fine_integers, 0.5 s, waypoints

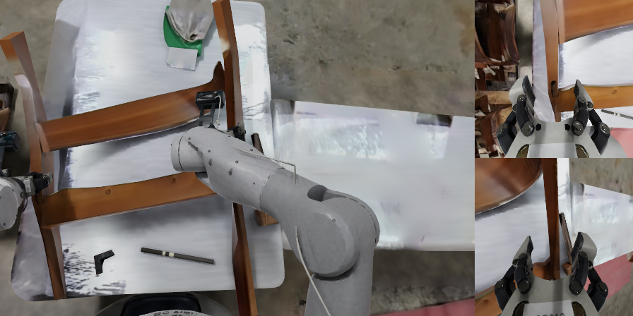R 576 -114 178, 59 -35 -72, -6 -91 40, 77. L 427 355 156, 53 4 -84, 16 -99 5, 80. Camera 154 13 1002, 39 -17 -91, 0 -98 18
57595,-11367,17848,25888,1063,8697,7713,42713,35453,15585,29976,2654,8746,7982

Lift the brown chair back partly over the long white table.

60419,-13239,14280,25740,1086,8640,5718,45296,35804,10959,29958,2673,8625,5717
